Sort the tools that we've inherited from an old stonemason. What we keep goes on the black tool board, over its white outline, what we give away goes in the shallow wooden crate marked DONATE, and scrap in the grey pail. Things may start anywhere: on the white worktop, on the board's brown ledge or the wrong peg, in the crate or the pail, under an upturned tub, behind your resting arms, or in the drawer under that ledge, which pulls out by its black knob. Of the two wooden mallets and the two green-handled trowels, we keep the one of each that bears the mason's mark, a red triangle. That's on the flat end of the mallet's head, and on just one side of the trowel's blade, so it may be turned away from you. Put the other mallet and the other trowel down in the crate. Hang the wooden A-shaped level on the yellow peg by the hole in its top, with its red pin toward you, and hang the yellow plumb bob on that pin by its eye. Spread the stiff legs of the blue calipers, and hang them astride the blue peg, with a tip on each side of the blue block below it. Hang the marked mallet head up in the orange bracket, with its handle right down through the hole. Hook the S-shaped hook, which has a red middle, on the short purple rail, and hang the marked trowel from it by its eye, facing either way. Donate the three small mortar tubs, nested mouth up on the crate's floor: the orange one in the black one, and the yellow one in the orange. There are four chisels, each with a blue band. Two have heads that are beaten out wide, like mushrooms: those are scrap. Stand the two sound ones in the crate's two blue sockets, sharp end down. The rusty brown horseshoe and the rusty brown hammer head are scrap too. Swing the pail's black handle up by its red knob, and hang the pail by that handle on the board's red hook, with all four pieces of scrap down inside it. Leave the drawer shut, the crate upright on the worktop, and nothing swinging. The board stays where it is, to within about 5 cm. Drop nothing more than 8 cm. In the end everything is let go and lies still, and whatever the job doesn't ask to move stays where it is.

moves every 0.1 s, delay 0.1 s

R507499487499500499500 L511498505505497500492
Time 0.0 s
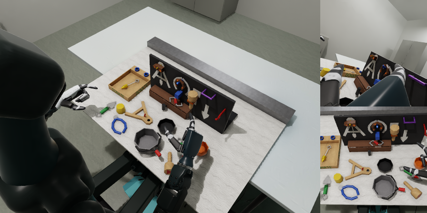C550 R519675378465477591588458524095e488721283 L421688419591500459540473588096e332709366

R514498474497499498500 L522497510510494499492
R518498469496500497500 L526493512511494497495
R519500467495501496500 L528492511511494497492
R517500466495500497500 L529493513511493498492
R517500467494500497500 L528493512510494498500
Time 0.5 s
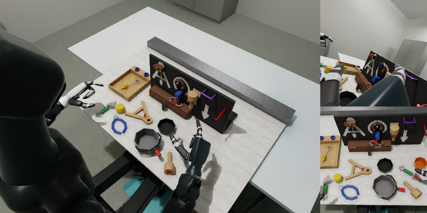C550 R525672367463479591587458526095e492718274 L430687423595507468532458585084e341715369

R518500467493501497500 L528493512510494498492
R518499466493501497500 L529493512511493498492e526507514
R517500467493501497500 L528493511510493498500e522504515
R517501467492501497500 L528494510510494500492
R518500466491501498500 L529495511511493500492
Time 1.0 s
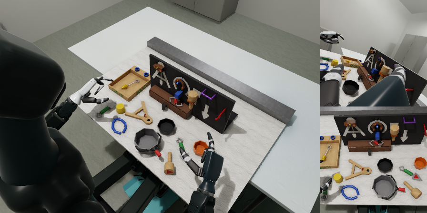C550 R533670352463487592586458529095e498712260 L443684429598511482521441578073e354719374

R518501468491502498500 L528494510510493499500
R519501468490503499500 L528494510510493499493e522500515
R519501466490503500500 L528493511511492500493e520498518
R518501469491503500500 L526495509510494502500
R516502471490503500500 L529494510511493502494
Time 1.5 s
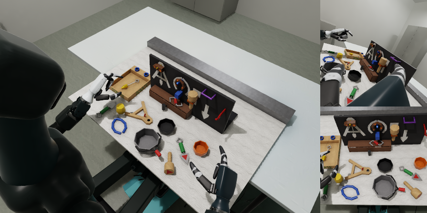C550 R541668337465498594586460531095e501703246 L455682434599514498512427568061e366720379

R515502472490502501500 L533493513514490503493
R511502482493502501500 L537492512515489503491
R506504492496501500500 L536491511515490503494
R501504499 L535492511515491504500e531493516
R500503500 L533493512515490505500e529491516
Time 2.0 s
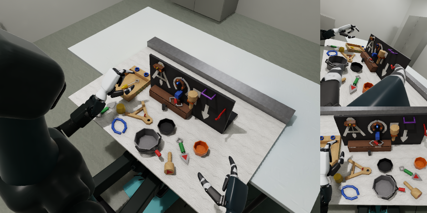C550 R546668328468506594587463532095e502697238 L469679441596519521507413549050e380719384

R499503500 L532493511516490506500
R499502500 L532493510515491506500
R500502500 L531494510515491507500
L528494510515492507500
L519496506509495504500
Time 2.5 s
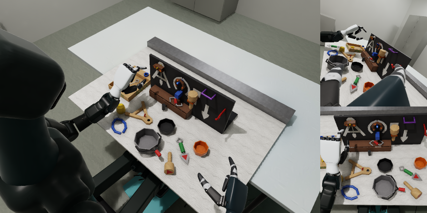C550 R546668328467506594587464533095e502697238 L483677447588521543511404525050e393715391

L516497506508496504500e519495501
L515498506509495505500e519495499
L514499506506496503500
L511499506504498501500
L509500506
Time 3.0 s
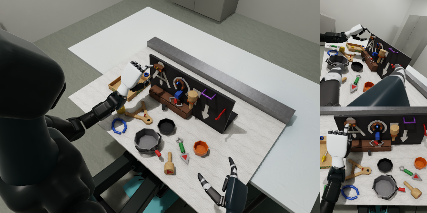C550 R546669328467506594587464533095e502697238 L490675450583521552517402513050e400712393

L508501506501499501500
L507501505e512498496
L507500504e513498495
L508501504500499500500
L507501503
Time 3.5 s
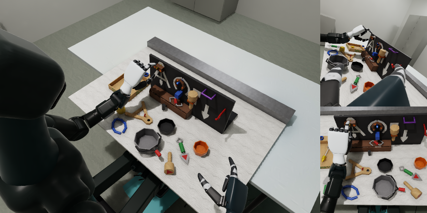C550 R546669328467506594587464533095e502697238 L493676453582521554517402512050e405710393

L504501501
hold
hold
hold
L505502505
L510503510
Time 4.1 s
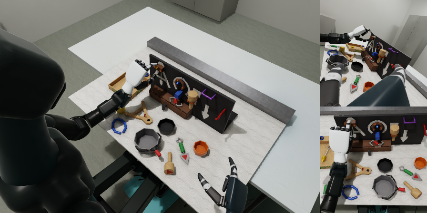C550 R546669328467506594587464533095e502697238 L494676453582521554517402511050e407709393

L512503512
L511501510
L508500507
L506500505
L503500502
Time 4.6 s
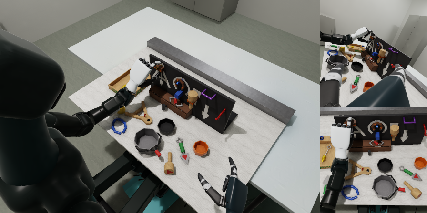C550 R546669328467506594587464533095e502697238 L498677458581521554518402511050e411706396

hold
L500500500500500500460
L500500500500500500460
L500500500500500500477e503501496
L500500500500500500478e503501496
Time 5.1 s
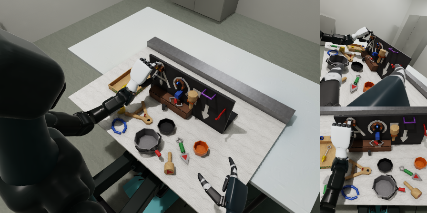C550 R546669328467506594587464533095e502697238 L499677458581521555518402511025e411705396

L500500500500500499478
L500500500500501500478
L497500496
L493498492
L489498489
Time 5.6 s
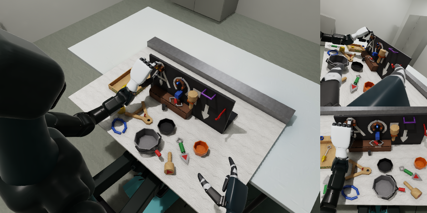C550 R546669328467506594587464533095e502697238 L499677457582521554517402511025e412706395

L488499487
L492500492
L493500493
L494501493
L493499492
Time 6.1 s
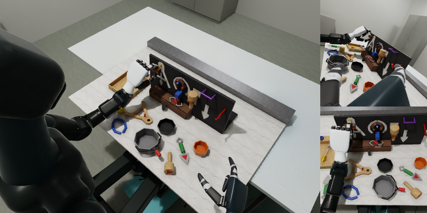C550 R546669328467506594587464533095e502697238 L495676454582521554517402512025e408709392

L495500495
L496503496e499505491
L495504495e498506491
L494503494
L494503494
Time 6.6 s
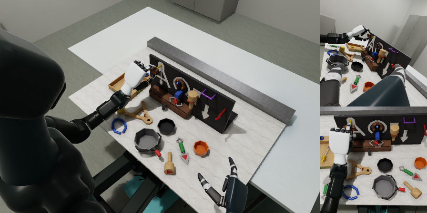C550 R546669328467506594587464533095e502697238 L493675451582520554517402510025e407711390

L496503496
L498503498
L500503499
L500503500
L500503500
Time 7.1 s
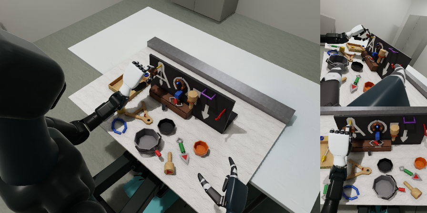C550 R546669328467506594587464533095e502697238 L491675450582520554516402511025e405712389

L500502500
hold
hold
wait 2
L501505486496505503490
L501509473492511506490
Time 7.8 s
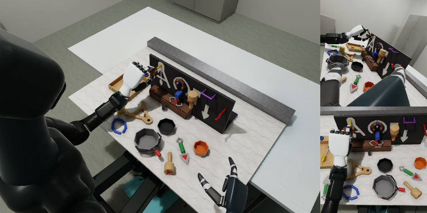C550 R546669328467506594587464533095e502697238 L492676449582522553518402511025e405713388

L499510465491514507490
L499510463491514509490
L498510466492514510490
L498508466493514510490e474499515
L497509467494513512490e473496522
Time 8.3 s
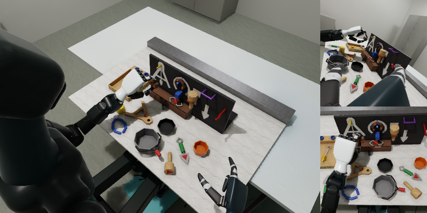C550 R546669328467506594587464533095e502697238 L493682433587541527536409522025e398716386

L497510467497512514490
L498508467498512514490
L499507466497513514490e486488525
L498506467498512514490e486484531
L498505470500512515490
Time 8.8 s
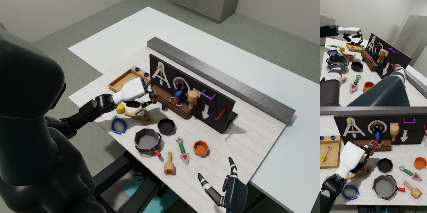C550 R546669328467506594587464533095e502697238 L492688417577563504561424520025e390713394

L498504470501512514490
L499504469502512514490
L499504469502512515490e503473533
L499504469502511515490e505468536
L498504473505511515490
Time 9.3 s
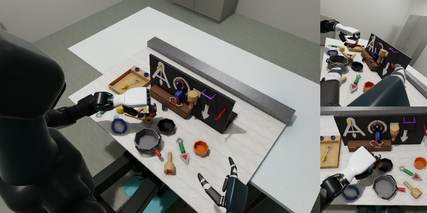C550 R546669328467506594587464533095e502697238 L491693401557582489582444507025e390705406

L499504473505511515490
L499504473505511515490
L499504473506511515490e523468522
L499505475507510515490e524465521
L499506478508509515490
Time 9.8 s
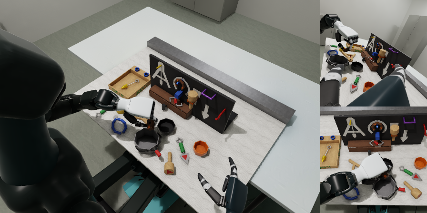C550 R546669328467506594587464533095e502697238 L489698388530595487594469488025e397694415

L500506483507508514490
L500507485506507513490
L501512491504504508490
L502516494503502504490e506489504
L501521498e498495504
